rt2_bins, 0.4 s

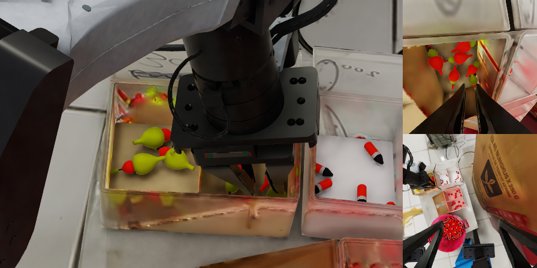R 279 -181 306, 45 -2 -89, -1 -100 1, 98. L 444 44 40, 1 -27 -96, 20 -94 26, 19. Camera 0 -3 703, 57 13 -81, 30 -95 6

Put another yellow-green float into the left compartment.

0 128 128 128 128 128 128 0 129 127 120 128 128 128 207
